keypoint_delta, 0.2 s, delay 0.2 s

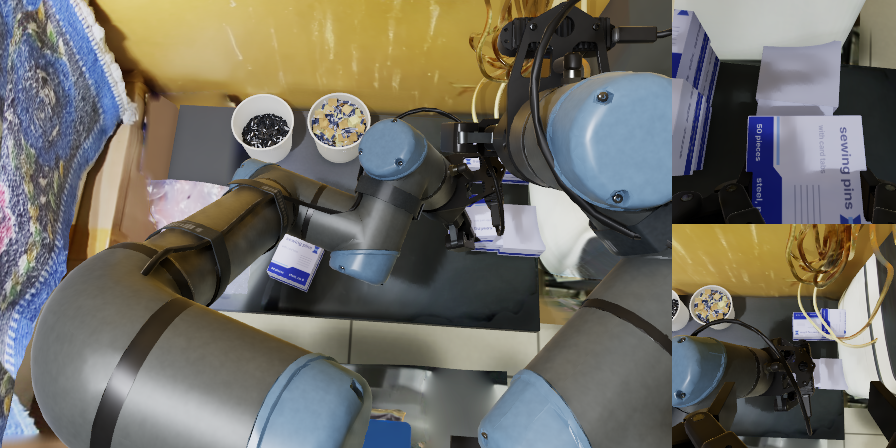R 163 586 290, 3 89 45, 100 -2 -3, 88. L 187 940 323, 47 88 1, 4 -1 -100, 61. Camera 1028, -3 95 32, 100 3 0

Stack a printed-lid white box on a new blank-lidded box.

L592502507494500528507500448
